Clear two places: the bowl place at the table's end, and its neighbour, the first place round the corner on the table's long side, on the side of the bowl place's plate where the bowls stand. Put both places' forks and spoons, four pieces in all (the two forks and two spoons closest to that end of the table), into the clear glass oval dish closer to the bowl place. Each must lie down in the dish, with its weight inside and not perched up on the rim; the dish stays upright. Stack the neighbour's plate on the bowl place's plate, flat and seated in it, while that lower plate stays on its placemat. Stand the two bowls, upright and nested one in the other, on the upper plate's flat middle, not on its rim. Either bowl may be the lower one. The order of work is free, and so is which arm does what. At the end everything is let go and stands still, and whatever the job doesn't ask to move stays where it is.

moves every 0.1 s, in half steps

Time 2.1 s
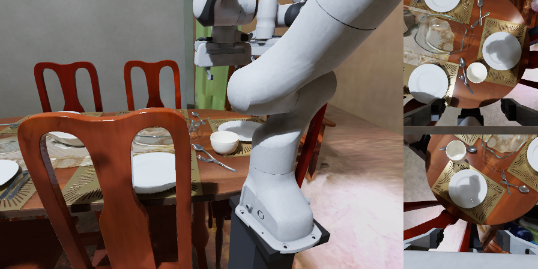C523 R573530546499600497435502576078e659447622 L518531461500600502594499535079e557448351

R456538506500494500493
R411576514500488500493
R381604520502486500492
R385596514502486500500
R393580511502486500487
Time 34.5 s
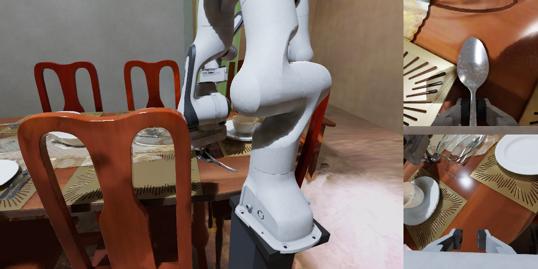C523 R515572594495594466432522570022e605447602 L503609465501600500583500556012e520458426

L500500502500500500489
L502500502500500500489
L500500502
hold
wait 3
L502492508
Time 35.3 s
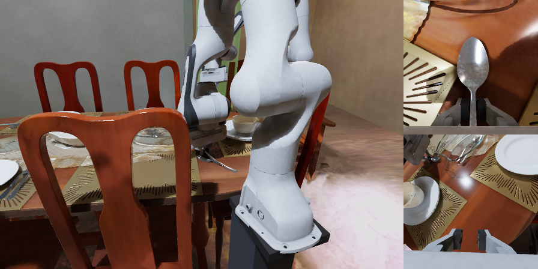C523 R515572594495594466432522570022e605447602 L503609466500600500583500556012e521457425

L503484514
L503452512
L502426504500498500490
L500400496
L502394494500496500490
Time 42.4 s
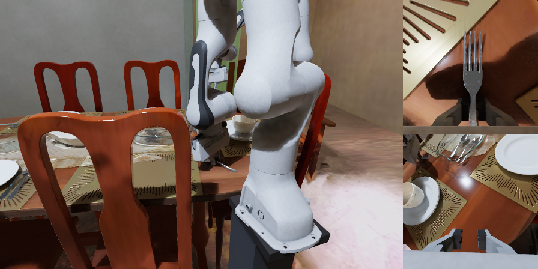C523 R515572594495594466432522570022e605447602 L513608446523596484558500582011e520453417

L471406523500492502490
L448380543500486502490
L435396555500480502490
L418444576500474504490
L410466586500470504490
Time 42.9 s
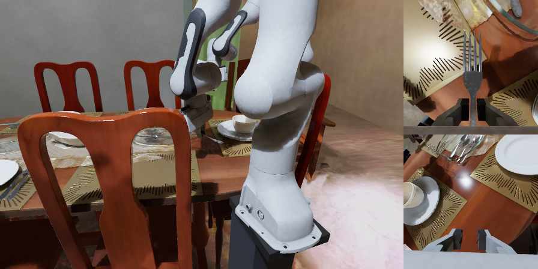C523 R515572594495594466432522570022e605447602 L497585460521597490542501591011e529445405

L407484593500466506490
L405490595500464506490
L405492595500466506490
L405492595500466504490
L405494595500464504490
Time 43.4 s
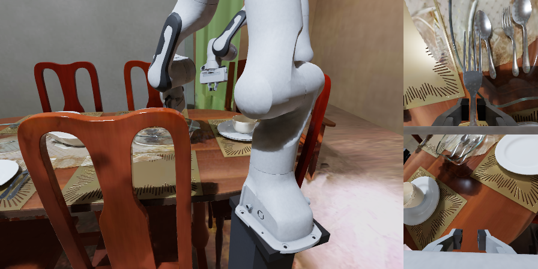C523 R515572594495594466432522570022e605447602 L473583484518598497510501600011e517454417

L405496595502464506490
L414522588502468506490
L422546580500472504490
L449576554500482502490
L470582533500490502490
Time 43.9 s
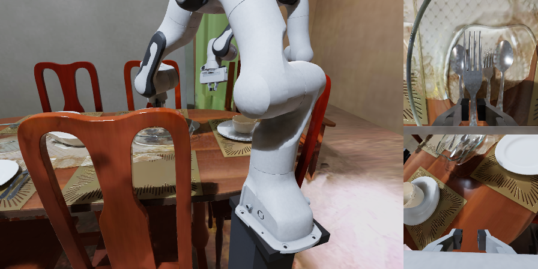C523 R515572594495594466432522570022e605447602 L455594503514599501486501599011e507469430

L492566510
L494548504
L496520504502500500514
L498504502502500500513
L498496502502500500513
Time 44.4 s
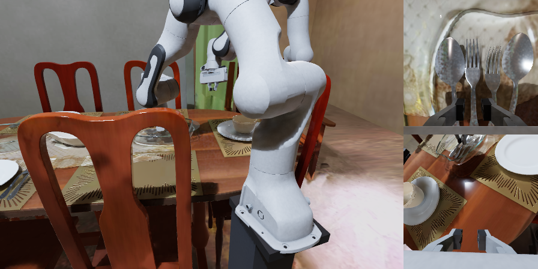C523 R515572594495594466432522570022e605447602 L454603503514599502484500599024e504475435

L500496500
hold
hold
hold
hold
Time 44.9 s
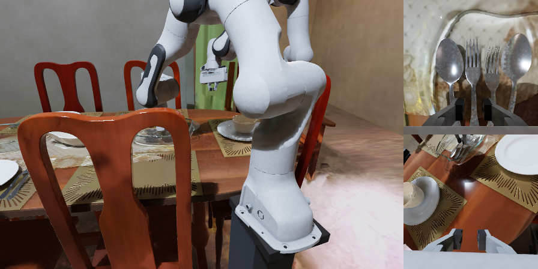C523 R515572594495594466432522570022e605447602 L454602503514599502484500599024e504474434

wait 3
L494460500
L488422499
L490388498
L494390494
L498398496
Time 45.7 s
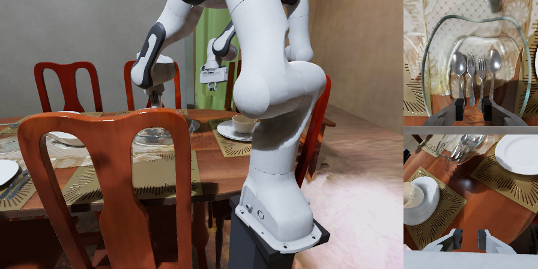C523 R515572594495594466432522570022e605447602 L452580504514599503485499599024e509464427

L498396498
L500436498
L500484498
L500518500
L498508502
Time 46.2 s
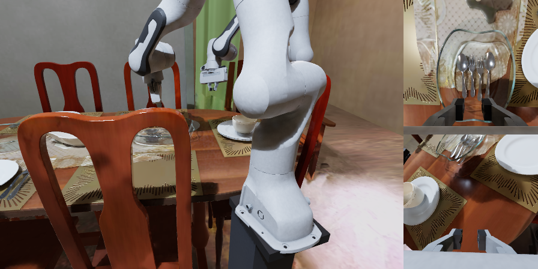C523 R515572594495594466432522570022e605447602 L452571503514599503485499599024e512460424

L498494502
hold
hold
hold
hold
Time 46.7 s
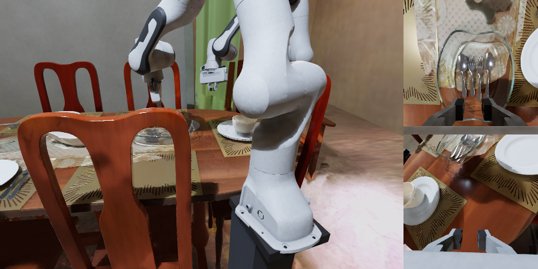C523 R515572594495594466432522570022e605447602 L452570503514599502485500599024e512460424

hold
hold
hold
hold
hold
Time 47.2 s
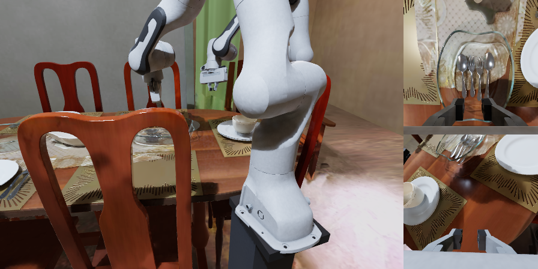C523 R515572594495594466432522570022e605447602 L452570503514599502484500599024e512460424

hold
hold
hold
hold
hold
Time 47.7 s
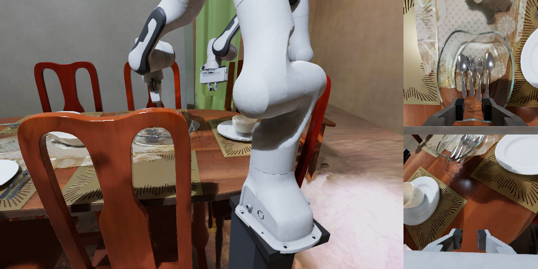C523 R515572594495594466432522570022e605447602 L452570503514599502484500599024e512460424

done
